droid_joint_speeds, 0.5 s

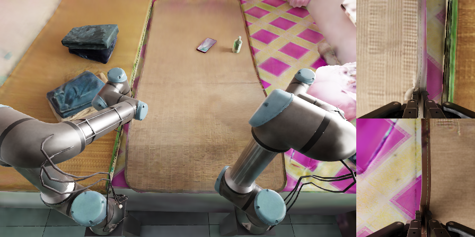R joints 52 -79 116 -127 -90 -37, 474 -530 106, 1 -1 -100, 2 100 -1, 9. L joints 66 -81 118 -127 -90 -23, 492 258 107, 1 0 -100, 2 100 0, 9. Camera -141 -6 1053, 54 1 -84, -1 -100 -1

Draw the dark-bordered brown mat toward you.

[0.00, 0.00, 0.00, 0.00, 0.00, 0.00, 0.99, 0.00, 0.00, 0.00, 0.00, 0.00, 0.00, 1.00]
